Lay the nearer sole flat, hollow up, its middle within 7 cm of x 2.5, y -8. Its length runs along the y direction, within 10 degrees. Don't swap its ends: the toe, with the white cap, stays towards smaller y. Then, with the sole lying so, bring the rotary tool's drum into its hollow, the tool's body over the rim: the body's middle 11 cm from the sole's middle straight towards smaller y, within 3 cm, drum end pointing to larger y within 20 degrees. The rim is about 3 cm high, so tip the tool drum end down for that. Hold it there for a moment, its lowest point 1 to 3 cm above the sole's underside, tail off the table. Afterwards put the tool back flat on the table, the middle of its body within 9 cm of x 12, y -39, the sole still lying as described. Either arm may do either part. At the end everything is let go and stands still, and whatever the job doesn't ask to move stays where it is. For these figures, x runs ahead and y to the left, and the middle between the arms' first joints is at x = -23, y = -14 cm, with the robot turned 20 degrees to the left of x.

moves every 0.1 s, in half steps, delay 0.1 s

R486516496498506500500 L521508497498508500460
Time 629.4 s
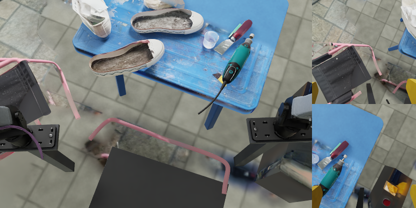C569 R611654391498587548600500506093 L392651382499587548600500503093

R475532492496512501500 L543518496498516502460
R459548488496520501500 L566528492495526503476
R455546487500526500500 L580530490497532504500
R461538492504532499500 L572520489501530504500
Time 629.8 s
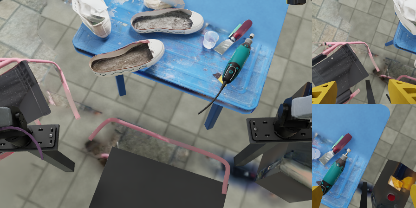C569 R605662388498591542600501504093 L399656381504589544600499493051

R464540495504536501500 L570520490503528505500
R464544499504540501500 L572522492503528505500
R464546497504538501500 L574524495501528504500
R462546496504540501500 L574524495501526504500
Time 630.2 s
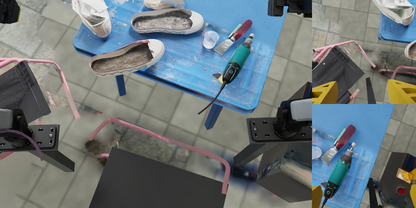C569 R597672385503593537600500493093 L412661378511591541596500473051

R462546496504542501500 L574524495501526504500
R462546496504540501500 L572526494501526504500
R460550496504540501500 L572526494499526504500
R460556496502542500500 L573530497499526504500
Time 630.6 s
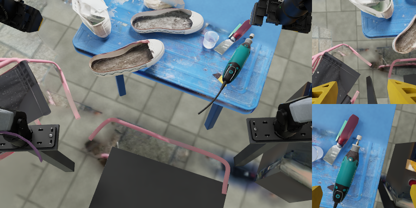C569 R589681382508594534598499480093 L425665376517591537590501456051

R460558498500540500500 L575532499497526504500
R460560498498540500500 L577538501497526504500
R460558498498538500500 L577538501497526504500
R462556496500536500500 L575538499497526504500
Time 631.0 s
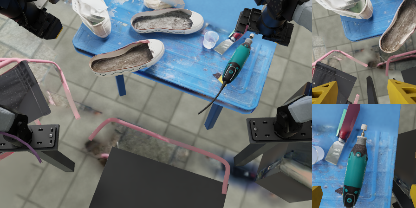C569 R581691380512595528594498466093 L437670374522592532580501441051

R470546496500532498500 L579536500497528504500
R478538497502528498500 L581538498497530506500
R482530497502524498500 L579538498497530506500
R492520499503518496500 L581536496497532504500
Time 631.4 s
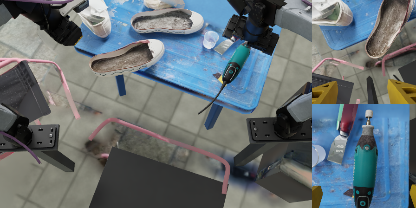C569 R574699378514596525589499455093 L449676373524594525570501429051

R500512500501512494500 L581534498497534504500
R506504501501508494500 L583530498498536502500
R508502501501506494500 L587528499500536500500
R508502499501504494500 L591524499500538498500
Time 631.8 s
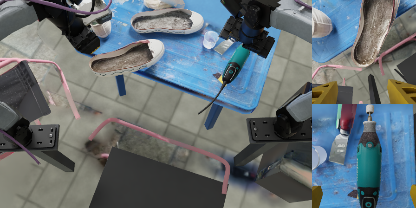C569 R573700378515596524587499450093 L460684371523596517558501418051

R508502499501504494500 L596524496499538496500
R508502499501502494500 L592530495497536495500
R506502499 L582532494497534495500
R504502499 L570528494497530493500
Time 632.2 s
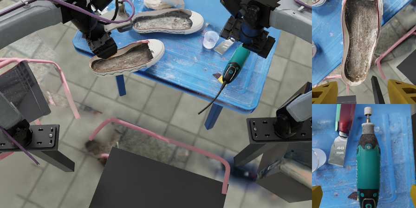C569 R573700378516595525586499449093 L471690370523597512544500410051

L559520495499526494500
L553512498499522494500
L547510497499518494500
L541510496499516494500
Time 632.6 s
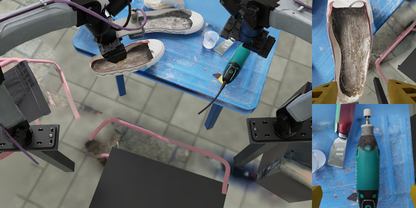C569 R573700379517595525586498448093 L478695370524597508534500406051

L535510495497514493500
L533508493497514495500
L531510493497512495500
L531508493497512495500
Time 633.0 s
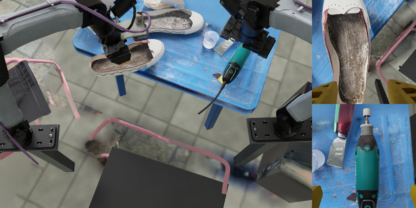C569 R574701378517595525586498449093 L480697370525597507531499405051

L531506493497512495500
L527504494497510495500
L523500495497510495500
L521496495499508496500
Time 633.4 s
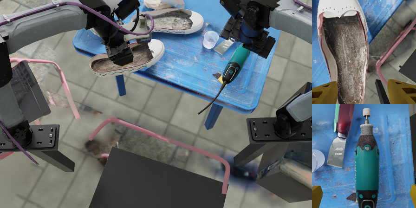C569 R574701378517595525586498449093 L482699370525597506528499404051

L519496495499508496500
L519496495497508495500
L519496495497506495500
L515496494496506497500
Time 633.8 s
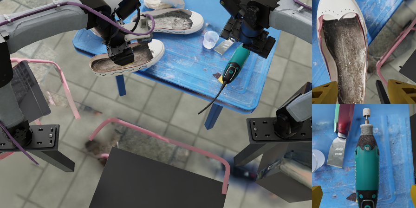C569 R574701378517595525586498449093 L483699370526596506527499404051

L507500493
L503500494
L499502496
L496502497
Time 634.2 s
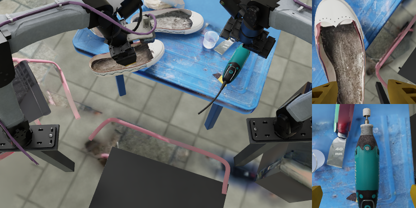C569 R574701378517595525586498449093 L485698370528596505525497403051

L494502497
L494500497
L496500499
L496500499
hold
L496502499
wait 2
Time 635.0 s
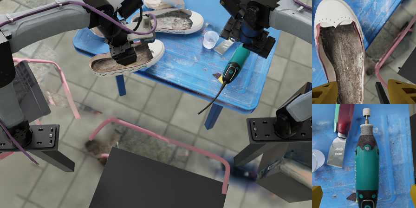C569 R574701378517595525586498449093 L485698369528596504525497403051

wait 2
L502530500
L504556499502502500500
L502558498
L504566499
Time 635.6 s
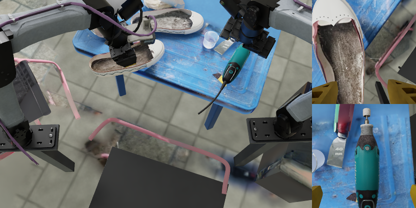C569 R574701378517595525586498449093 L484701369526596503525497403051

L512560502
L514558502505504495500
L512546504505502497500
L510540503505502497500
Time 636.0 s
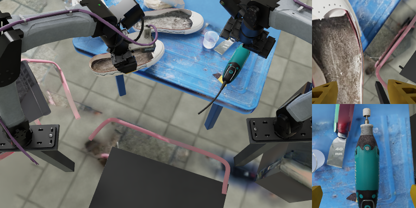C569 R574701378517595525586498449093 L484710368525597502524496403051

L508534503505502495500
L506536501
L504534501
L506532501
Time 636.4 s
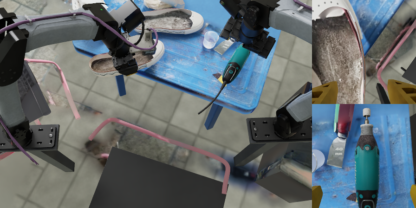C569 R574701378517595525586498449093 L485713369526596503523497403051

L504532501
L502534498
L500532498
L500524498
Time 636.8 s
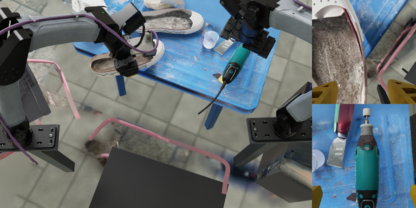C569 R574701378517595525586498449093 L485716369527596503523497403051

L502518498
L502514498502500498491
L500514498500500498491
L501514496500500500482
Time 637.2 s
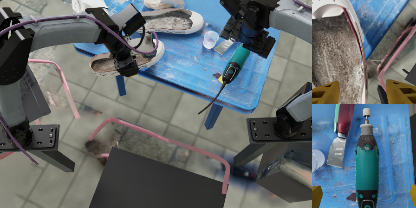C569 R574701378517595525586498449093 L486717369527596504523497403044

L501512496500500500482
L500508498500500500482
L500504498500500500483
L500502500500500500485
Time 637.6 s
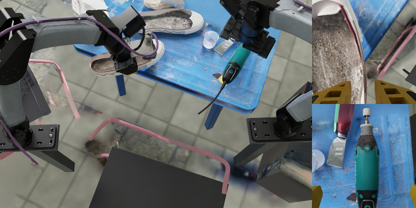C569 R574701378517595525586498449093 L485719369527596504523497403018

L500500500500500500489
L498500500500500500493
L497500504
L497500504
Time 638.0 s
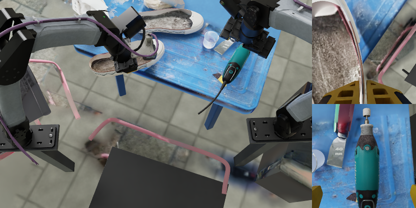C569 R574701378517595525586498449093 L486719368527596503522497403003

L497500504
L497500504
L497500504
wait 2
L500478500
L502454500
L514448500500514500498
L526440502500526498498
L542446506503538496498
L548460501501546496498
L547474495498550498498
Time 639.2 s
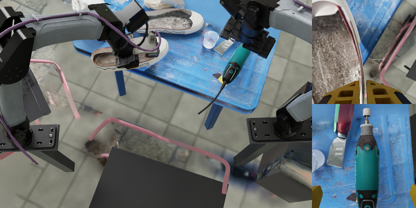C569 R574701378517595525586498449093 L488715370527596501512498401003

L546476489496554497498
L547472485496554497498
L548468487499554496498
L551466485499554494498
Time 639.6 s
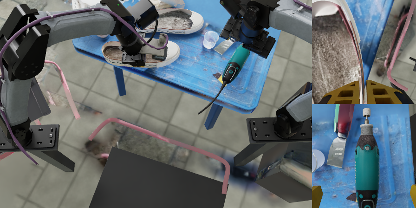C569 R574701378517595525586498449093 L494716371525597494489497401003

L549468485497554495498
L541480484497548495498
L531490482494540497498
L519490481494530497498
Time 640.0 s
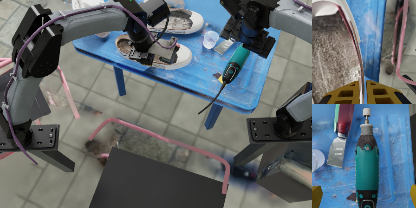C569 R574701378517595525586498449093 L500716372524597490467498406003

L515488482494520497498
L514484486497512495498
L514486488497510493498
L514486488497506493498
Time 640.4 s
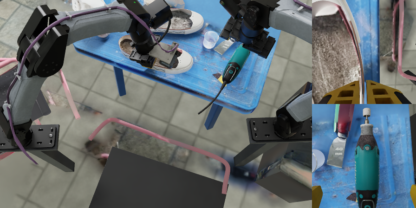C569 R574701378517595525586498449093 L500718371522597487459497409003

L514492488497506493498
L512498488495504495498
L512502486495504495498
L512502486495504495498
L512502488495504495498
L512502488495504495498
L512502486495504495498
L512502486495504495498
L512502486495504495498
L512500488495504495498
L512500488495504495498
R500500500500500500491 L512502488495504495533
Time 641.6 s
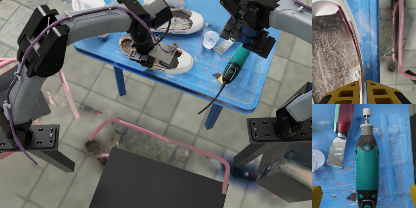C569 R574701378517595525586498449093 L500719371522597487459497409003

R500500500500500500491 L512502488495504495533
R500500500500500500495 L508484487496504497522
L498466490
R498520498 L486438496
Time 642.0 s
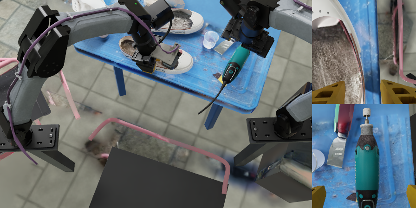C569 R574701378517595525586498449085 L502718370525596485457497410035

R497542493 L474410498500496502500
R495552493 L468396499
R490556502506502503500 L442394497500492500500
R482556511509504505500 L421390498501490496500
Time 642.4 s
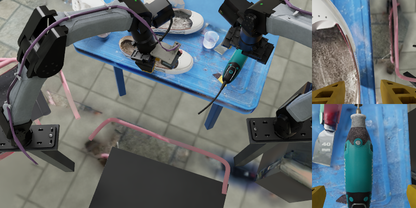C569 R575707375520596521586493450085 L501714369523596483456495410035

R482564513509506507500 L403396498501488496500
R483546518509506507500 L415422502500488500500
R483534520511504508500 L413440499500488500500
R482528524511504508500 L408452492498488502500
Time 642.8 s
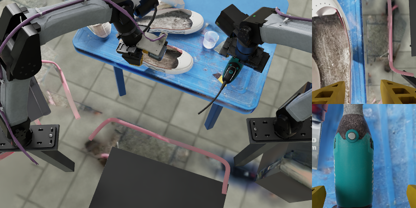C569 R575716373520596521586493449085 L492703368528595485459498409035

R485534520509504505500 L394448492498486500500
R487528516507504505500 L421442502503488496500
R487524516507504505500 L421438502503488494500
R487518516509502505500 L420446494503490496500
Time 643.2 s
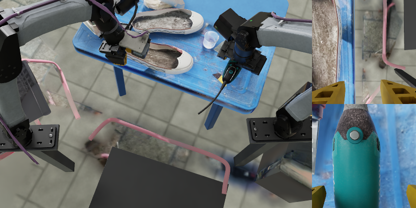C569 R575720373520596522586494449085 L481700368529595485464496407035

R489518517507502505500 L410452491500490498500
R490518515506502503500 L418450494500490498500
R490512515506502503500 L440458493500492500500
R492510515506502503500 L445464488498494502500
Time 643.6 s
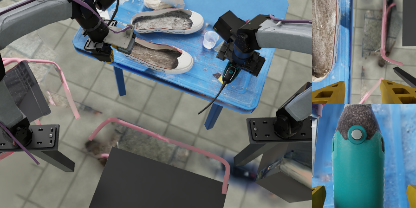C569 R574722374519596523586495449085 L472696368532594487468498405035

R492506513506502503500 L447470486498494502500
R494504511506502503500 L444468486498494502500
R494504511506502503500 L445464488500492502500
R494504511506502503500 L451466487500494502500
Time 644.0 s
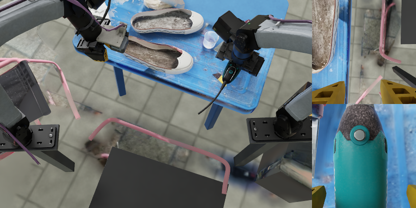C569 R574723374518596523586496449085 L467695368533594487469498405035

R495504509 L454470485498494502500
R497502508 L454472485497494504500
R499502504 L451472487497494504500
L456470485497494504500
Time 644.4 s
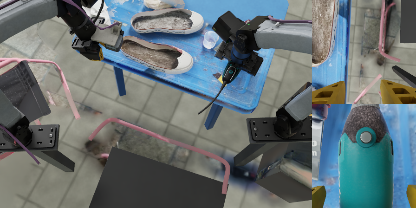C569 R573723375517595525586498448085 L465694368533593488470498405035

R502500502500502498491 L462472484497494504500
R502500500500502498491 L468474485497494504500
R502498500500500498482 L470476485
R502496500500500498482 L470476485
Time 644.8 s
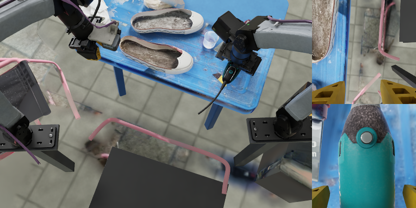C569 R573724375517595524585498448074 L463693368533593488470498405035

R502496502500500498482 L472476486
R502496502500500498482 L475480488
R502496500500500500482 L481490489
R500496500500500500482 L489498494
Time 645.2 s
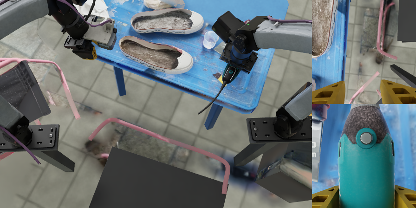C569 R573724375518595525585498448048 L460690366534593488472498404035

R500498502500500500482 L494504499
R500496502500500500491 L498504502
R500498500500500500491 L500504502
R500498500500500500491 L500502502
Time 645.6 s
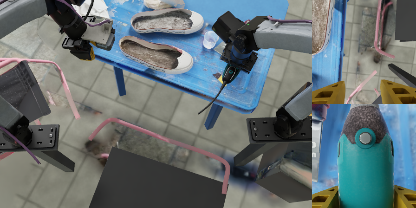C569 R573724375518595525585498448047 L459689365533594487472497404035

L499502504
L501502504
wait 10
R500472502500496500490
R500448500498492500490
R495404503498486500490
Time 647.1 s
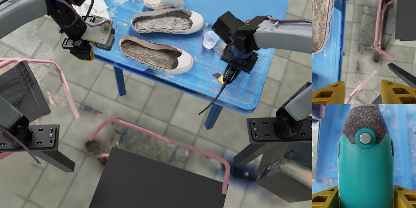C569 R574723375519595523585495448048 L459690365532594487472497404035

R488368510501478504490
R478370509501466504490
R476396500498454502490
R473444488490448497490
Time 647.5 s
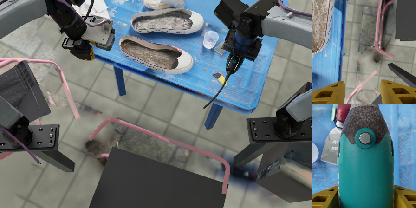C569 R571707377516595525590496456047 L459690366532594488472497404035

R468476483488442496490
R459486490490440501490
R449488501491440503490
R442486508493440503490
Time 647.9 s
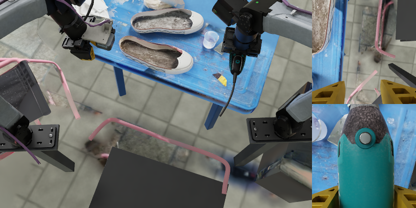C569 R569703374514597522598490481047 L459690366532594488473497404035

R440488509493440505490
R440490507493440505490
R443492506493440505490
R441492505493440505490
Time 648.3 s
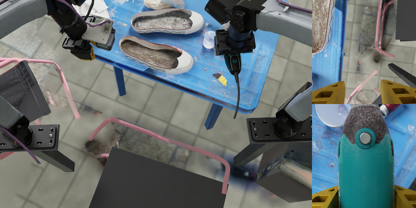C569 R563703374510598519599488508047 L459690366532594488473497404035

R439492505493440507490
R439492503493440507490
R439492503493440507490
R439492503493438507490
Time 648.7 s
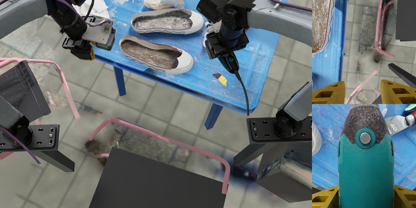C569 R557703375507598516593488535047 L459690366532594488473497404035

R439492501491438507490
R439492501491438507490
R439494499491440509490
R440494497491440509490
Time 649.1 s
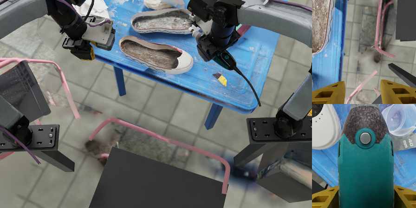C569 R550703375504599512580489559047 L459690366532594488473497404035

R442496497489440508490
R442494497489438508490
R440494495489438508490
R442496493489440508490
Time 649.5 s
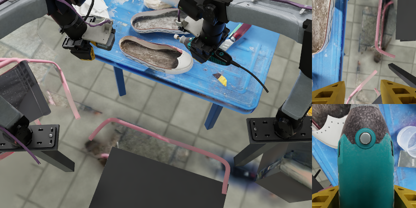C569 R544704376503600508561492579047 L459690366532594488473497404035

R447496492489446508490
R455496491489456508490
R467500493491468509490
R473504492493478509490
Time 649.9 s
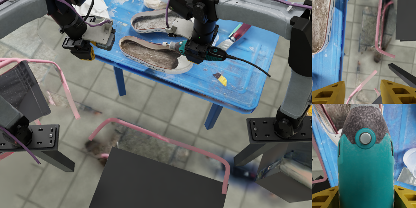C569 R539705376503600505541494591047 L459690366532594488473497404035

R477508493495482509490
R475512492495486509490
R475516492495486509490
R475514494494490511490
